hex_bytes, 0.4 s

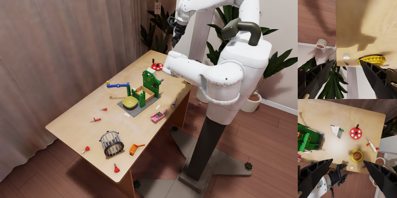R 199 564 1160, -15 98 10, 43 -3 90, 87. L 342 804 1105, 27 71 65, -93 2 37, 74. Camera 856, 0 69 72, 100 0 0

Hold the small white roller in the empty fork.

80080080080080080001A7F78078367F67EA808904
